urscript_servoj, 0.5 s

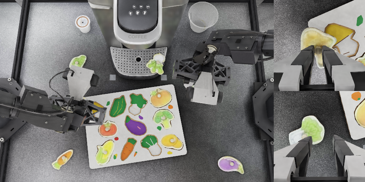R joints -21 0 35 16 58 -112, 60 -163 67, -24 4 -97, 15 99 1, 28. L joints -12 1 38 20 59 -99, 4 171 62, 32 2 -95, -22 -97 -10, 9. Camera -138 -1 792, 25 1 -97, 0 -100 -1
servoj([-0.3682, -0.0035, 0.6169, 0.2760, 1.0139, -1.9518]) # right
rq_move(156) # right
servoj([-0.2063, 0.0098, 0.6559, 0.3521, 1.0248, -1.7364]) # left
rq_move(222) # left

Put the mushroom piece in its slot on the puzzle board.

servoj([-0.4332, -0.0017, 0.6871, 0.2871, 0.9902, -2.0572]) # right
rq_move(153) # right
servoj([-0.1822, 0.1582, 0.5457, 0.3400, 1.0319, -1.8720]) # left
rq_move(255) # left
